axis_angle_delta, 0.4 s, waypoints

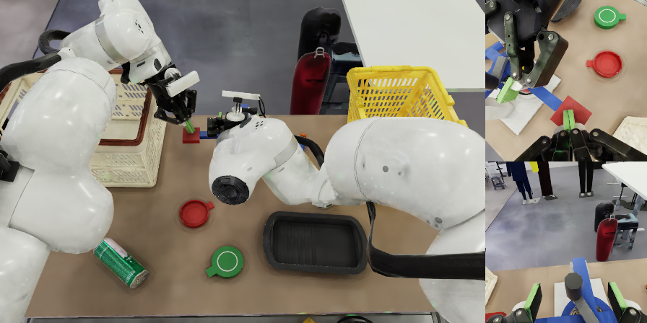R 615 -16 164, 90 -6 -43, -6 -100 0, 88. L 588 111 150, -40 -42 -82, -72 69 0, 0. Camera -10 -4 864, 57 -2 -82, -2 -100 2

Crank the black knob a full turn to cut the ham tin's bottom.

right position: 0.0 0.0 -0.1; rotation: -0.02 1.00 0.02 0.1; gripper: 4.8
left position: 0.0 0.0 -0.9; rotation: 0.89 -0.19 -0.42 0.3; gripper: 0.0
